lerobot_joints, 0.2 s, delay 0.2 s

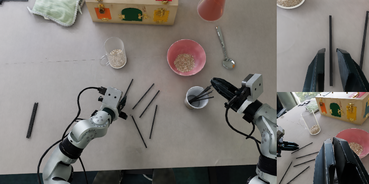R joints -32 -64 -9 5 61 46 45, 348 -196 209, 65 72 -24, 66 -69 -30, 2. L joints -34 36 -25 -12 -66 54 29, 338 72 25, 68 -33 -65, -38 -92 8, 16. Camera 158 2 860, 23 2 -97, 4 -100 -1
{"right_j1.pos": -31.6, "right_j2.pos": -63.9, "right_j3.pos": -8.5, "right_j4.pos": 4.8, "right_j5.pos": 61.4, "right_j6.pos": 46.2, "right_j7.pos": 45.5, "right_grip.pos": 2, "left_j1.pos": -34.0, "left_j2.pos": 35.7, "left_j3.pos": -25.1, "left_j4.pos": -12.5, "left_j5.pos": -66.1, "left_j6.pos": 54.1, "left_j7.pos": 28.9, "left_grip.pos": 20}

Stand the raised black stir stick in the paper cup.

{"right_j1.pos": -24.1, "right_j2.pos": -56.4, "right_j3.pos": -5.3, "right_j4.pos": 5.0, "right_j5.pos": 54.7, "right_j6.pos": 34.7, "right_j7.pos": 46.7, "right_grip.pos": 0, "left_j1.pos": -33.3, "left_j2.pos": 33.3, "left_j3.pos": -29.4, "left_j4.pos": -6.6, "left_j5.pos": -59.5, "left_j6.pos": 48.0, "left_j7.pos": 25.1, "left_grip.pos": 21}
